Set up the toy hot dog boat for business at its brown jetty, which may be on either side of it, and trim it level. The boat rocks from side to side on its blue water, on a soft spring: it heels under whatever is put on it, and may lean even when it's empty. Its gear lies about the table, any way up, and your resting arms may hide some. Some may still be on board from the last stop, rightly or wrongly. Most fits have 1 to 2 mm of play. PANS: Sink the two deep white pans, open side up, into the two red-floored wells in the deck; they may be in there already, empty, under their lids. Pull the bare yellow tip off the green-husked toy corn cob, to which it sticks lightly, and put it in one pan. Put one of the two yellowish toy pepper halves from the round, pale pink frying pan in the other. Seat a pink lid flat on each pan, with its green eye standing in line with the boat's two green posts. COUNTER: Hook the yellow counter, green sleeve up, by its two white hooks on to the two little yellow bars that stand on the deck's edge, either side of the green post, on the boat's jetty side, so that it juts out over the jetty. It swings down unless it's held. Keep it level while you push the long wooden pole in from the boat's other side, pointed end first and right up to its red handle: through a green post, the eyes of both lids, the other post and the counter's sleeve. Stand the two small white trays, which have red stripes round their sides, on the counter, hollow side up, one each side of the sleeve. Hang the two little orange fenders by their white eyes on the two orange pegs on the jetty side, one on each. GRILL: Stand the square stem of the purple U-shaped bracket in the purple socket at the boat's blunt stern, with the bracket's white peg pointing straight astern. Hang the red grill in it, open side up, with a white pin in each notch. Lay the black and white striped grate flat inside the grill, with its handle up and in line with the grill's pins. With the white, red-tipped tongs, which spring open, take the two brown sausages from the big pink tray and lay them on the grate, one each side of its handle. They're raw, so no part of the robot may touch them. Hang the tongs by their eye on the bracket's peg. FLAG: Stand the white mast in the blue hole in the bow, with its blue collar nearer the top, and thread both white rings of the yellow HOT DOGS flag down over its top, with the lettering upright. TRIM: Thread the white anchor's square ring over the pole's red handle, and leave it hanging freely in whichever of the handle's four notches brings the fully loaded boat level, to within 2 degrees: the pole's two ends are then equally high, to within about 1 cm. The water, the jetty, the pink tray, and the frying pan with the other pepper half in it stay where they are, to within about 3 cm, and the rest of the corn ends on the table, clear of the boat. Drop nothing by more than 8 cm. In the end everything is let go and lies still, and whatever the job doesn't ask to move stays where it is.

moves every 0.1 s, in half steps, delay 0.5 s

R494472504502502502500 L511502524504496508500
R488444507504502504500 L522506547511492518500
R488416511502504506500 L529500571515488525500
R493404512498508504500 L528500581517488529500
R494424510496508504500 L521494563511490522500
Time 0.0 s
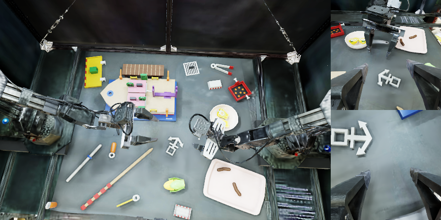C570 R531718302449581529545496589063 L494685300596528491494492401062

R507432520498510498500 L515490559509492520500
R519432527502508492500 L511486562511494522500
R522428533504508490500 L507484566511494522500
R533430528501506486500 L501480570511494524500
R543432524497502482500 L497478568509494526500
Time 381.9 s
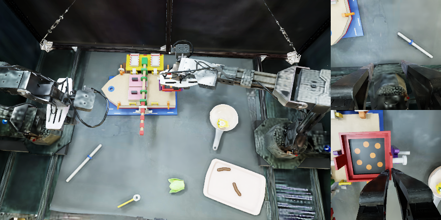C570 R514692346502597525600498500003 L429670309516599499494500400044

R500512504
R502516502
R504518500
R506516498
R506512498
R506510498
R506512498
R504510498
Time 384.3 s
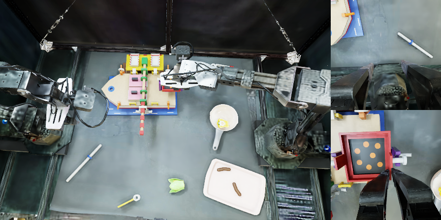C570 R514694346501596526600499500003 L429670309516599499494500400044

R500516500
R500518500
R500518500
R500520500
R500516500
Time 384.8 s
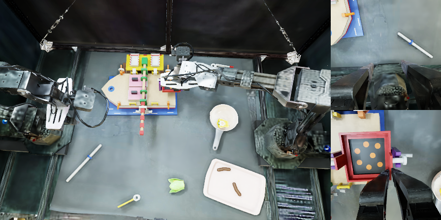C570 R514695346500596526600500500003 L429670309516599499494500400044

R500510500
R500508500
R500506500
R500504500
R500506500
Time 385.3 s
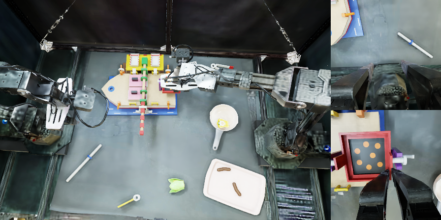C570 R514698346500596526600500500003 L429670309516599499494500400044

R498506498
R500504498
hold
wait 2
R500498500500500502514
R500498500500500502514
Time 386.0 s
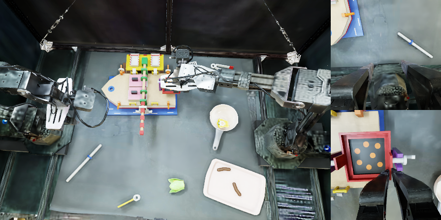C570 R514699346501596526600499499003 L429670309516599499494500400044

R500500500500500500511
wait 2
R498496500
hold
R498480496
R500462490
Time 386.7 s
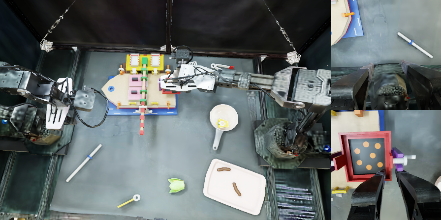C570 R514699346501596526600499500016 L429670309516599499494500400044

R497434482
R495412476
R491430480
R491462484
R492482492
R492484492
R492486492
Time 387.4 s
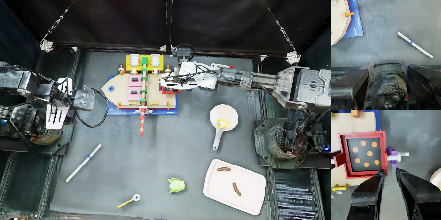C570 R516694346503597526600497498016 L429670309516599499494500400044

R490486492
R492488494
R496494496
hold
hold
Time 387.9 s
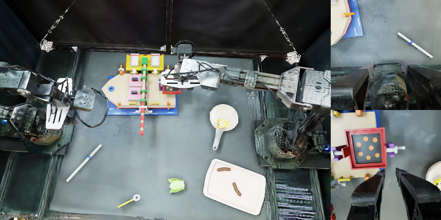C570 R516689344503597526600498498016 L429670309516599499494500400044

hold
hold
R521496511498514500500
R541492520494526500500
R555484529492538502500
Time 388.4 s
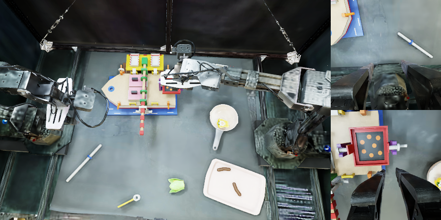C570 R515687343501596526600499499016 L429670309516599499494500400044

R568482533492546504500
R569480529490548504500
R569480523490548504500
R567484521490548502500
R565488521490548502500
R555498523490548502500
R547504528488548503500
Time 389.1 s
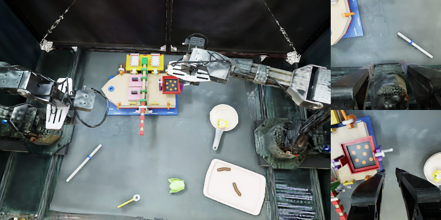C570 R522682347502597522597503478016 L429670309516599499494500400044

R530520541488548503500
R514532553490548504500
R497550562490544502500
R485564565492540500500
R485566561492534500500
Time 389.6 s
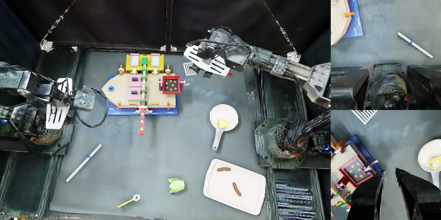C570 R533677351503599516584506445016 L429670309516599499494500400044

R487570563492532500505
R491572564492534500505
R493572566492534500500
R493576564492534502500
R493576560492532502500
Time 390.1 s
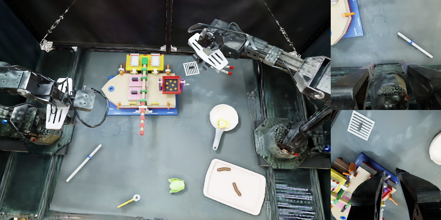C570 R534682362503600509562505422016 L429670309516599499494500400044

R494570554494530502500
R500562546494526500506
R506554538494522500506
R509548532494520500500
R509542528496516500500
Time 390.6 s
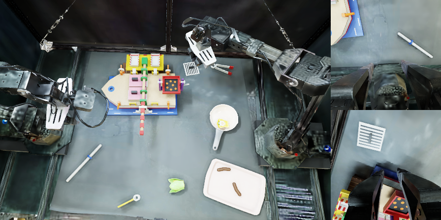C570 R530695375502600504543503410020 L429670309516599499494500400044

R509536524496514498500
R509532520496512498500
R509528516496512498500
R511528516496510498500
R511526516496510498500
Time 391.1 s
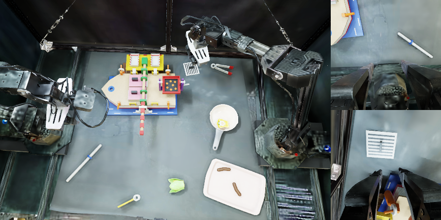C570 R529704382500600502528502404025 L429670309516599499494500400044

R511528516496510498500
R511526514496510498500
R511522512498508498500
R510518510498506498500
R510516506498506498500
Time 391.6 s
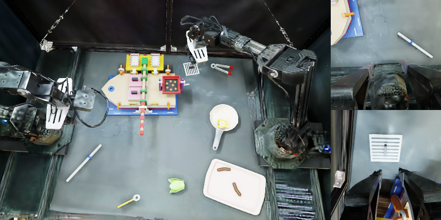C570 R529708385500600501524501403025 L429670309516599499494500400044

R510516506498506498500
R510516506496506498500
R512514505496504498500
R510512506
R506508502
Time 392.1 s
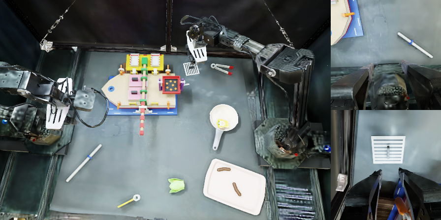C570 R529709387500600501521501402025 L429670309516599499494500400044

R502506500
hold
hold
hold
hold
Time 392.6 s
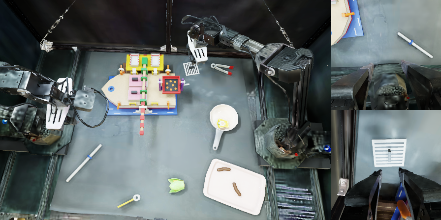C570 R530711388500600500519500402025 L429670309516599499494500400044

hold
R504516496
R508534492498502498500
R508544492
R506546492
R506536494
R506530494
R504528494
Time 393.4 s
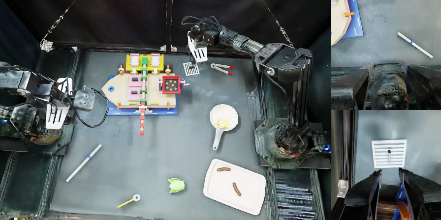C570 R530712387500600499519499402025 L429670309516599499494500400045

R504526494
R504524496
R504522494
R506518494
R502514498
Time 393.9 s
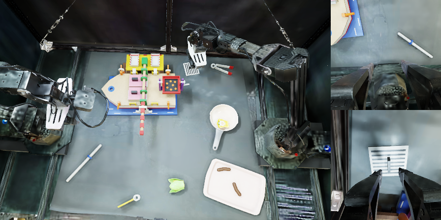C570 R531719387500600499518499402025 L429670309516599499494500400045

R498512502500500500500
R498508502
R496502502
hold
hold
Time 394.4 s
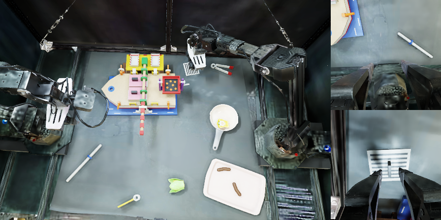C570 R531723387501600499518499402025 L429670309516599499494500400045

hold
R498500502502500500474
R498500500502500500474
R500500502502500500487
hold
hold
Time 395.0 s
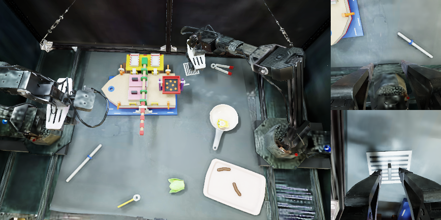C570 R531724387501600498518498402025 L429670309516599499494500400045

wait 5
R498464502502500502496
R492428502504500504496
R474398491506502508496
R453376480511502514496
R440372463513502517496
R438374455513502519496
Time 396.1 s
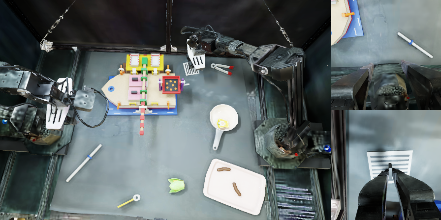C570 R531724388501600499518499402004 L429670309516599499494500400045

R442374451513502521496
R450374450513502521496
R453382440511502524496
R457392430509504526496
R460418424507504526496
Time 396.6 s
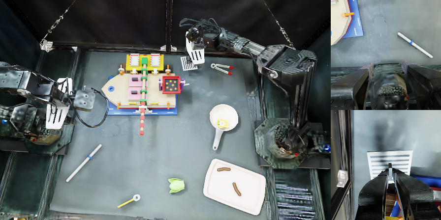C570 R525706384496600504515505401004 L429670309516599499494500400045

R462438422507502526496
R467456429505502524496
R471468433503502524496
R477478441503504522496
R481484445503504520496
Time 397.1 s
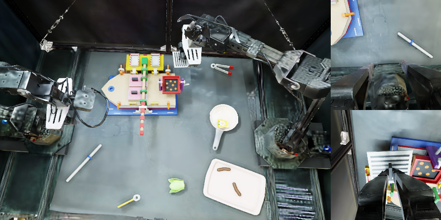C570 R515684373481597513509515402004 L429670309516599499494500400045

R486486457501502516496
R491500468500500510496
R493510478500498508496
R493514482500498506496
R493512484
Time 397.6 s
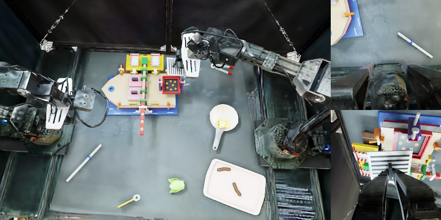C570 R509677359466592518502520402004 L429670309516599499494500400045

R493508484498500504496
R493506484
R495508484500498504496
R495506482
R495502484
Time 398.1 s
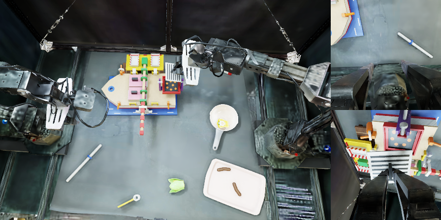C570 R508679355460590520500521402004 L429670309516599499494500400045

R495500486
R498498492
R498496492
R498496492
R496496494
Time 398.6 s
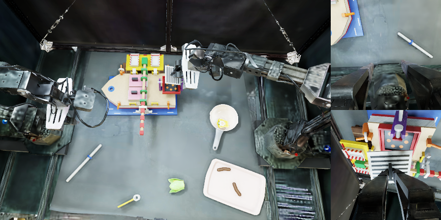C570 R507681353459589520499521402004 L429670309516599499494500400045

R498498496
hold
hold
hold
R500504500
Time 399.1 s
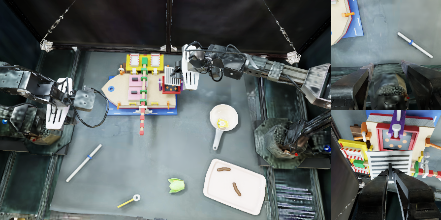C570 R507681352458589520500521402004 L429670309516599499494500400045

R500508502
R500512500
R500516500
R500514500
R500514500
R500520500
R500522500
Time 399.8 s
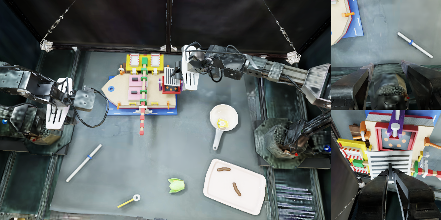C570 R507681352458589519500521402004 L429670309516599499494500400045

R500524500
R500526500
R500528500498500494496
R500526500
R500528500
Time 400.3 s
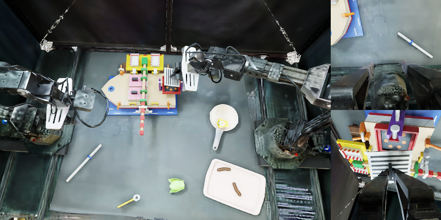C570 R507683352457588520499522402004 L429670309516599499494500400045

R500528500
R500528500
R500524500
R502528500
R502530500
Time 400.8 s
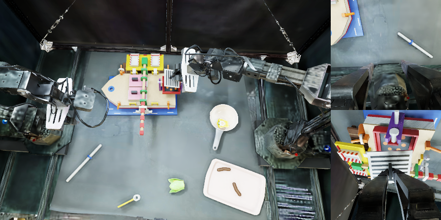C570 R507685352457588520499521402004 L429670309516599499494500400045

R500530500
R500526500
R502528500
R500528500
R502530500
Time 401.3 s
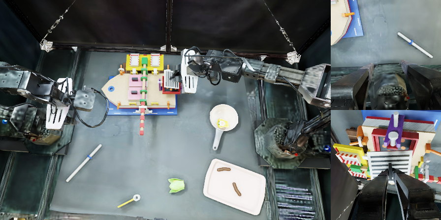C570 R507687352458588520499521402004 L429670309516599499494500400045

R502524500
R498522502499502484496
R494518504499506472496
R490510504501504476496
R492510504501506470496
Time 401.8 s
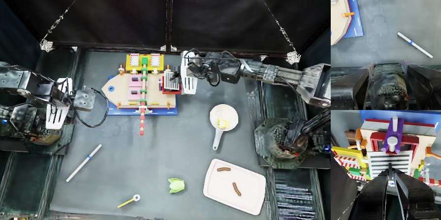C570 R507689352458588520499521402004 L429670309516599499494500400045

R494514508500508464496
R496516504500508458496
R494518502500508458496
R496514504501506470496
R498510502501506480496
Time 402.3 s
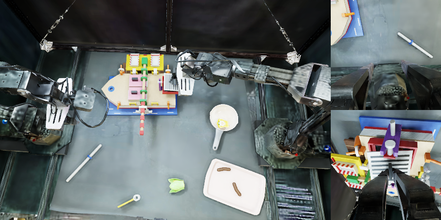C570 R506692352470593520499521402004 L429670309516599499494500400045

R498506500501504484496
R498506496500502490496
R498506494
R498506502494502498496
R500508508490502498496
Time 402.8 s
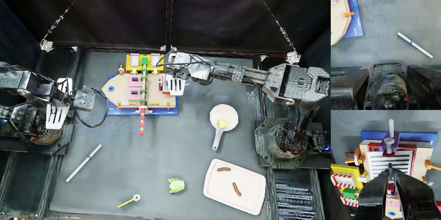C570 R506695352496598521500521402004 L429670309516599499494500400045

R505508514486502497496
R507506518490504498496
R505508516488504499496
R503508514484502499496
R503510514480502499496
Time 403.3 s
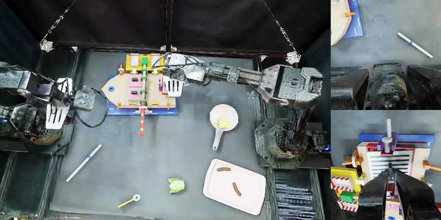C570 R505695351500598519500519402004 L429670309516599499494500400045

R503510516480502499496
R502510508488500499496
R502508502
R500506502
R502506504
